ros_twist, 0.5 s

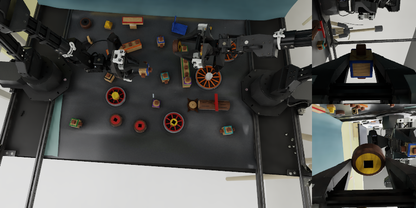R 88 -78 192, 13 92 -37, -99 14 0, 51. L -4 38 187, -6 -99 10, 1 10 99, 30. Camera -307 -14 811, 27 1 -96, 7 -100 1

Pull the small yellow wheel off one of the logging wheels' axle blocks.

right_twist: {linear: {x: 0.139, y: 0.137, z: -0.099}, angular: {x: -0.92, y: 0.43, z: -0.75}}
right_gripper: {position: 0.009}
left_twist: {linear: {x: -0.092, y: 0.054, z: 0.025}, angular: {x: 0.29, y: 0.03, z: -0.18}}
left_gripper: {position: 0.000}
